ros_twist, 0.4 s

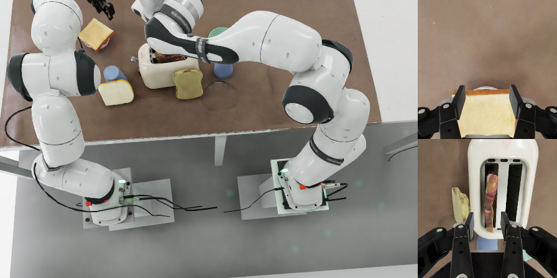R 424 84 225, 3 1 -100, 100 9 3, 40. L 695 363 93, -1 0 -100, -65 -76 0, 60. Camera -178 -26 1145, 27 -1 -96, -7 -100 -1

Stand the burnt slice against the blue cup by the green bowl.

right_twist: {linear: {x: -0.001, y: -0.002, z: 0.000}, angular: {x: 0.01, y: -0.01, z: 0.00}}
right_gripper: {position: 0.040}
left_twist: {linear: {x: 0.000, y: 0.000, z: 0.000}, angular: {x: 0.00, y: 0.00, z: 0.00}}
left_gripper: {position: 0.060}
